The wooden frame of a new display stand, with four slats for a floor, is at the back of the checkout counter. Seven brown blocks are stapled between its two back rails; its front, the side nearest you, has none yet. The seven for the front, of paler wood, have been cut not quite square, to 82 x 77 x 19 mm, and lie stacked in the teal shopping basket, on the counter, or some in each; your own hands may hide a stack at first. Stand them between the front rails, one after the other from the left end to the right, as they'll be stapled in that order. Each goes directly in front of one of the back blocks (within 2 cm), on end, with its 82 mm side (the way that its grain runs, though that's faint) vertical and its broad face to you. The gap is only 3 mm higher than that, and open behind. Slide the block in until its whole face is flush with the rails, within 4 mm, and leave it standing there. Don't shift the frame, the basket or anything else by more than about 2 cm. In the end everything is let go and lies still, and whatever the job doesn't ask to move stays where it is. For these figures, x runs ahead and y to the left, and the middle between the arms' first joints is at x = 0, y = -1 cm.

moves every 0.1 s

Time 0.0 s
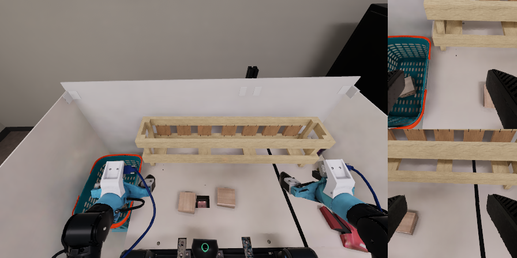C548 R589632321495561579600501506095 L448638321500565576600500500095

L496507506497501503500
L492513512494503507500
L486522520489505511500
L484529526486507512500
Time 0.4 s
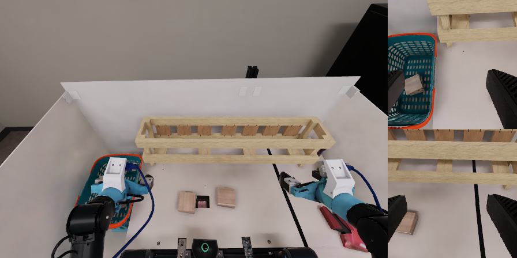C548 R589632321495561579600501506095 L444642325496571570600509497095

L488522521490506508500
L487521521490508507500
L484523522490509508500
L486520520491508507500
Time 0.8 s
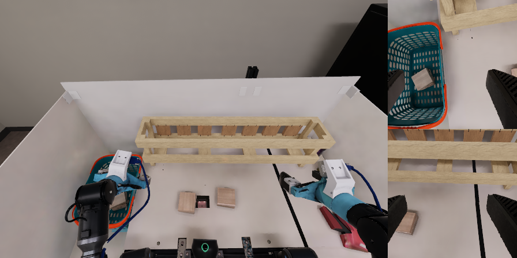C548 R589632321495561579600501506095 L438651331494580559598517487095

L484522521491509507500
L481525523490510506500
L482520520492510506500
L482522519492511506500
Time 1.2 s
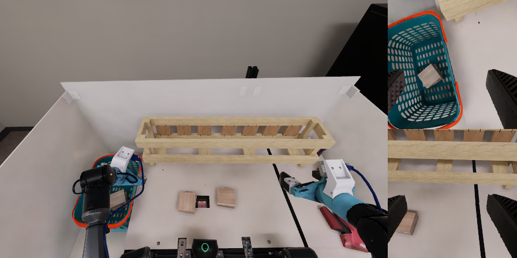C548 R589632321495561579600501506095 L432660336493587549594522474095

L480525519492511505500
L480524518492510504500
L479526517492511504500
L478528516492512504500
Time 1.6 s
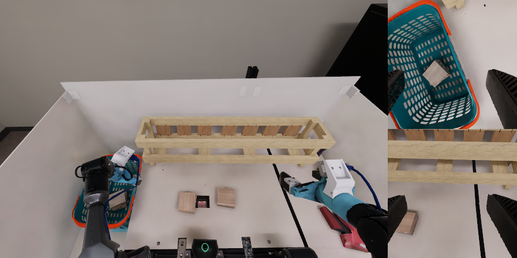C548 R589632321495561579600501506095 L425669340494592539589522460095

L477530515493512505500
L476532514493512505500
L476533512493511505500
L475536509493511505500
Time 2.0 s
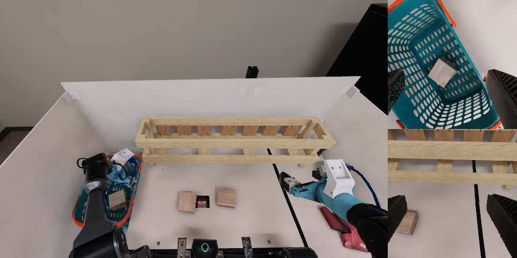C548 R589632321495561579600501506095 L417680344495595531582522447095

L481526506495508503500
L481527503495509504500
L479531502494510505500
L475537501493511505500
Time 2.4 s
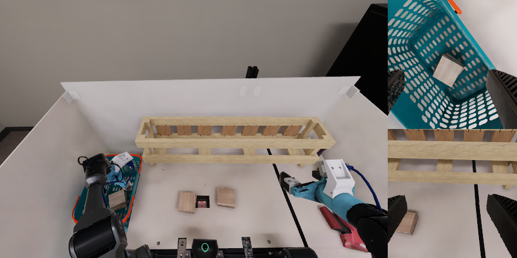C548 R589632321495561579600501506095 L411689345494596526575522437095

L481529500494508504500
L481529499494509504500
L480532499494510505500
L476537498493512506500
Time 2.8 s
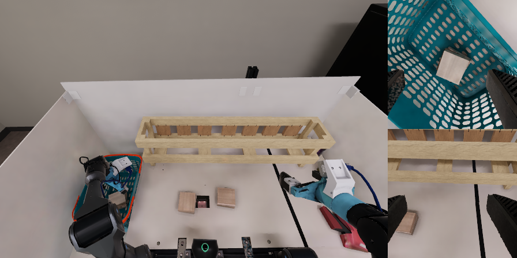C548 R589632321495561579600501506095 L405698345492598520567520428095

L475541496493513506500
L475541495493514505500
L476539495493514505500
L480536495493513504500
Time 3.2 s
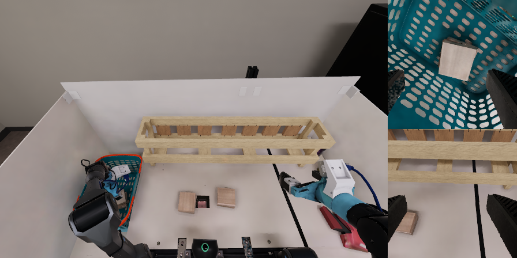C548 R589632321495561579600501506095 L398709344490598515555518419095

L484531495494511503500
L487526495495509502500
L490522495496507502500
L493516496497505501500
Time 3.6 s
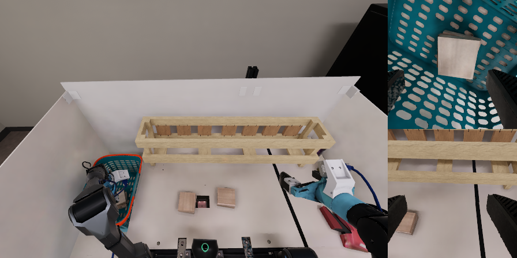C548 R589632321495561579600501506095 L393718343488599511545515412095

L495514496497504501500
L497513496498503500500
L497512497498503500500
L497512496497503500500
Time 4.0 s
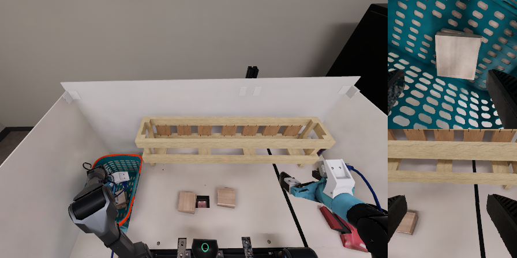C548 R589632321495561579600501506095 L392722342488599510543514411095

L498512496497503500500
L497512497497502500500
L497510498
L498507498
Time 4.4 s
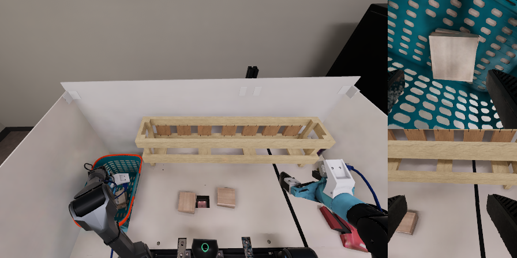C548 R589632321495561579600501506095 L392725341489599507541511410095

L498503499
L498502499
L498502499
L498502499
L499502499
hold
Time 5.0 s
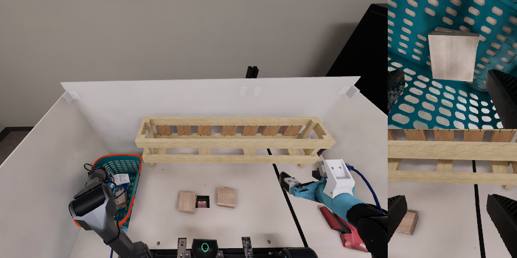C548 R589632321495561579600501506095 L391725341489599507541511409095

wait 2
L497511499498501498500
L493522498496501497500
L493530498495500496500
L495532499494500496500
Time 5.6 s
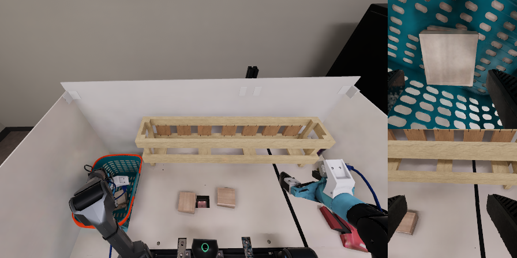C548 R589632321495561579600501506095 L389733340492600502540505408095

L497527501496500497500
L499521501497500497500
L500514501498499498500
L500511502498499498500
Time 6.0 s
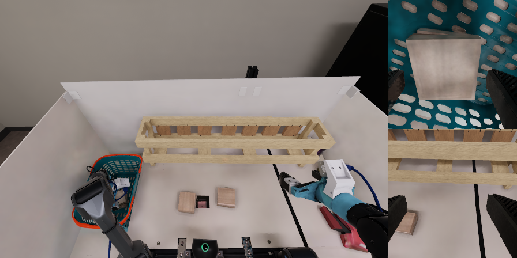C548 R589632321495561579600501506095 L389740340495600498540500408095

L500507502
L500506501
L501503501
L501502501
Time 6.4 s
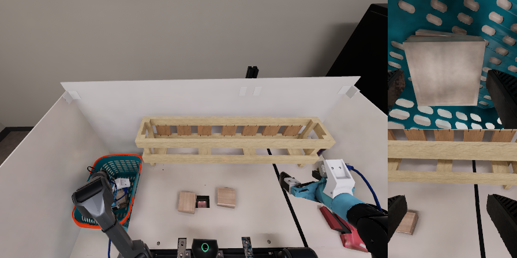C548 R589632321495561579600501506095 L389742340496600497540499408095

L501501501500500499460
L501501501500500499460
L500501501500499500460
L500500501500499500460
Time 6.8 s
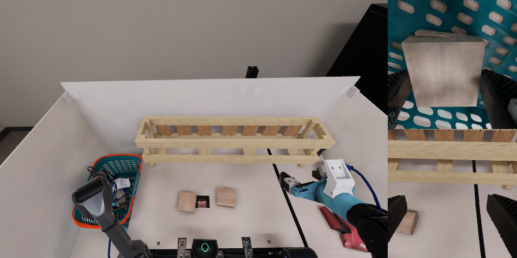C548 R589632321495561579600501506095 L389743340496600497539499408077

L501500501500499500460
L501500501500499499460
L501489502502499501490
L501477503504498502490
L502462507508494503490
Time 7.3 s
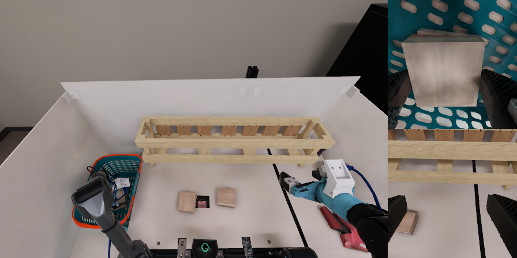C548 R589632321495561579600501506095 L388740340495600499540501408077

L503450510511489504490
L507447514514484502490
L510449515514481500490
L516452516514480498490
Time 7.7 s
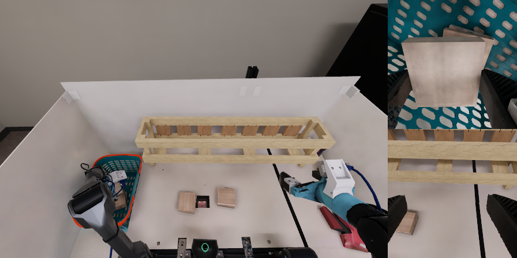C548 R589632321495561579600501506095 L387726344489599510552515416077

L519453516514480497490
L524453516515480496490
L525453517516480495490
L531454517517481494490
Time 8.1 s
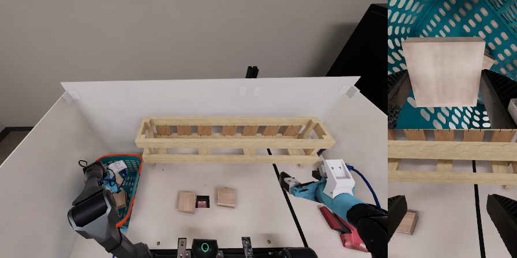C548 R589632321495561579600501506095 L393709351487596525570527434077

L534453518518482494490
L539456517519484494490
L541458518521485494490
L542464515522487494490
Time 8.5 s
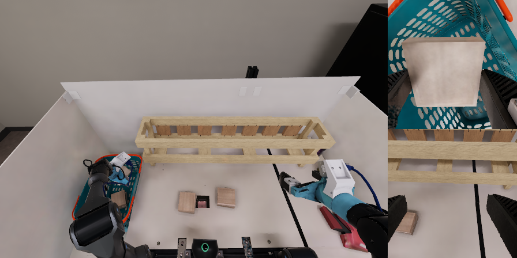C548 R589632321495561579600501506095 L403698355486591538581533451077

L543469513522488493490
L530478509516492495490
L530481507517492494490
L533481506519491493490
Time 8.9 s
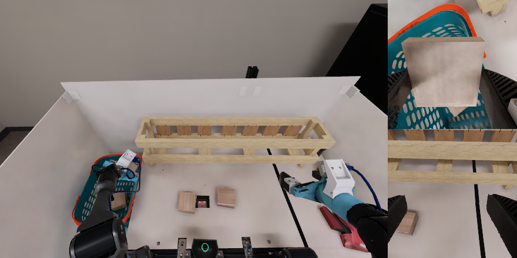C548 R589632321495561579600501506095 L415691358486583554587537467077

L539482506523491491490
L540483507525491490490
L538485507525492489490
L536486507525492488490
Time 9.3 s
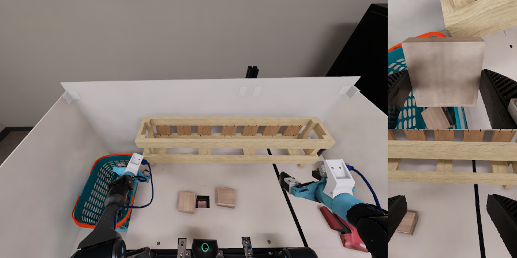C548 R589632321495561579600501506095 L429689359488570571593534482077

L534485506525493487490
L530485505524494488490
L521485504519497490490
L524484503519500489490
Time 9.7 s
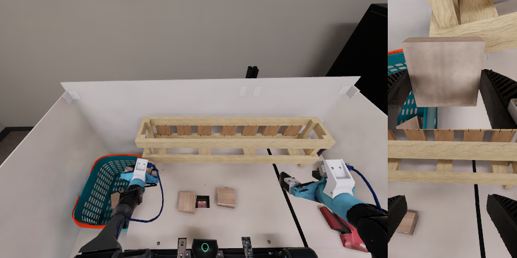C548 R589632321495561579600501506095 L437689360490556582597525495077

L530482501520501488490
L536480498522502486490
L536478496523502484490
L532476497522502483490
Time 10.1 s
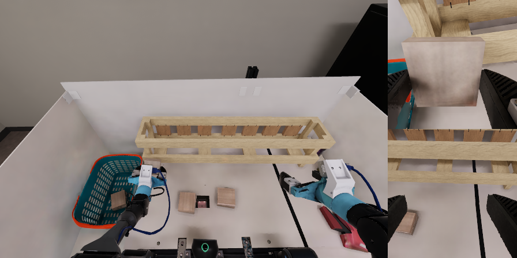C548 R589632321495561579600501506095 L449686359499539592599513495077

L528476500520502484490
L519481501514502488490
L510487508508501493490
L504492512504500496490
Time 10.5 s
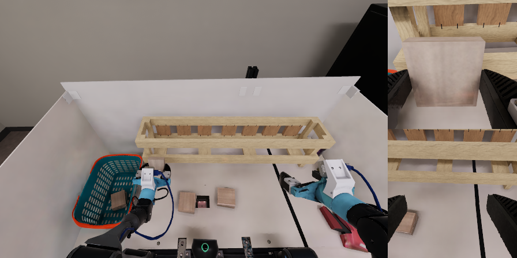C548 R589632321495561579600501506095 L454682360504528596600502495077

L504494515503500498490
L503491515504500499490
L503490513504500499490
L503490510504500499490
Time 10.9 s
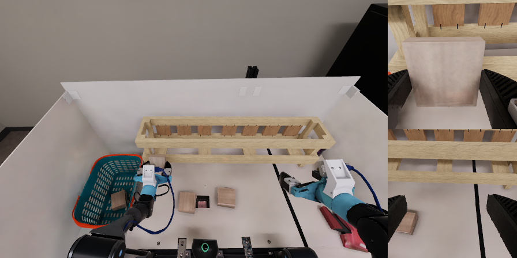C548 R589632321495561579600501506095 L454683364504528596600502496077

L502490510504500499490
L502491510504500499490
L502490511504500499490
L502490509504500499490
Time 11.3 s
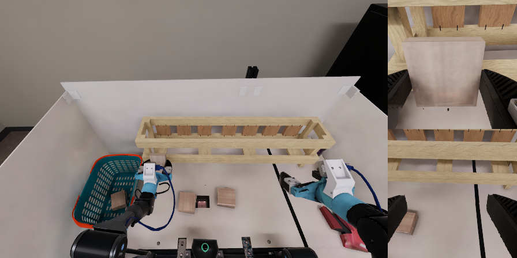C548 R589632321495561579600501506095 L455683366504528596600502496077

L502490506503500499490
L501490504503500499490
L501491503503500499490
L501492503503500499490
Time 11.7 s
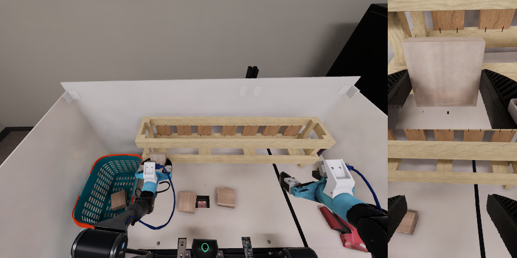C548 R589632321495561579600501506095 L455682367504527596600502496077

L501493502
L501493502
L501494502
L501496501
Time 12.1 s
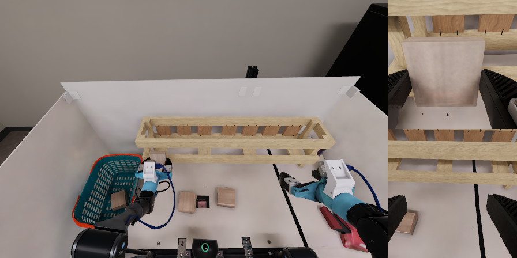C548 R589632321495561579600501506095 L455681368504526596600501496077

L501497500
hold
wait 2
L501498502
L501497505
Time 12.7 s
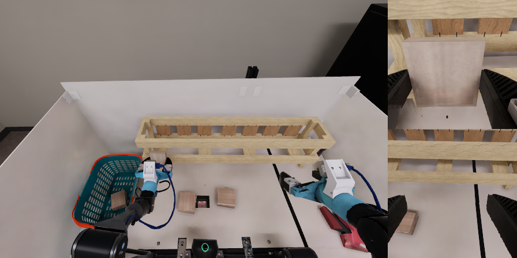C548 R589632321495561579600501506095 L455680368504525597600501496077

L501496507501500500490
L500498506
L500499505500499500490
L500498504
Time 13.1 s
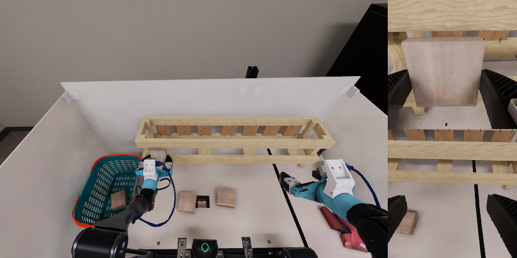C548 R589632321495561579600501506095 L456678370504522597600501495077

L500499503500500500490
L498499503500500500490
L498498503501500500490
L499498503
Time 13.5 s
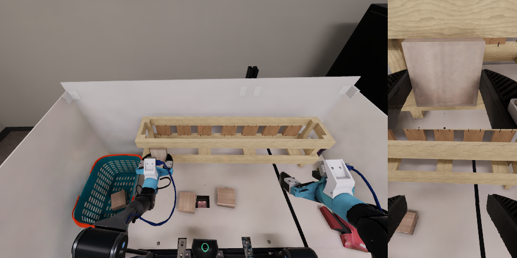C548 R589632321495561579600501506095 L456677371505521598600500495077

L498498504
L498498505
L498498506
L498499507
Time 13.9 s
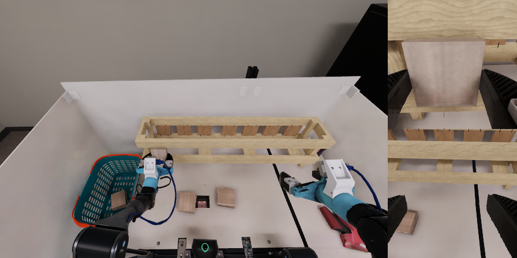C548 R589632321495561579600501506095 L456676371505521598600500495077

L498499508
L498499508
L498500508504499500490
L497501507507499500490
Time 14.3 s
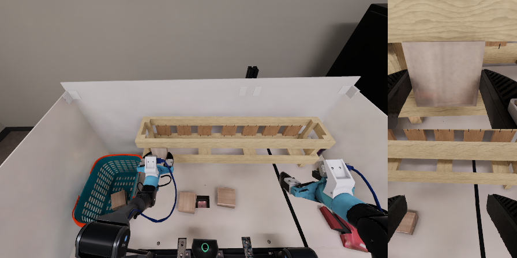C548 R589632321495561579600501506095 L456677374505520598600501495077

L497501507510499500490
L498502505512499499490
L498503503510499499490
L498503501508500500490
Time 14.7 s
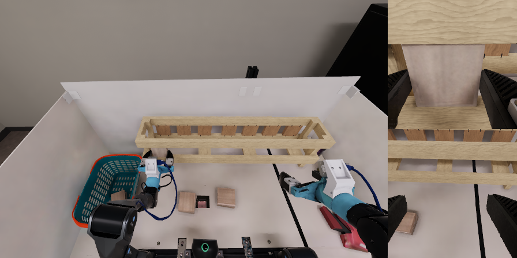C548 R589632321495561579600501506095 L456677376504507600600501496077

L497503500504500500490
L498504499
L498504498
L498504498
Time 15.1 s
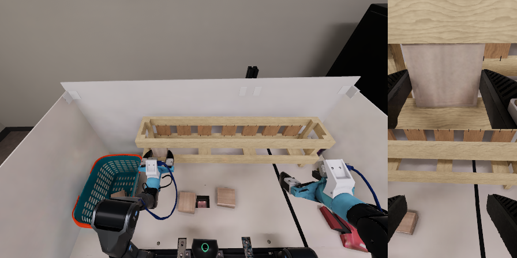C548 R589632321495561579600501506095 L456677377504504600600501496077

L498504498
L498504499
L498504499
L499503499
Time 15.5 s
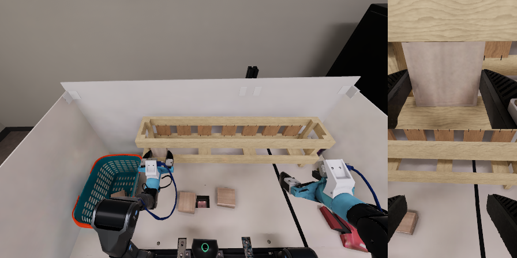C548 R589632321495561579600501506095 L456677376504504600600501496077

L500502500
hold
hold
L500501500499500500514
L500501500499500500512
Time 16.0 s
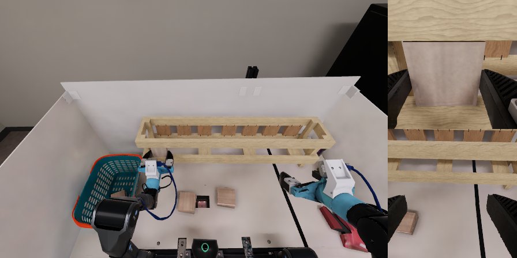C548 R589632321495561579600501506095 L456677376504504600600501496082

L500501500499500500510
hold
L500500490
L499499480
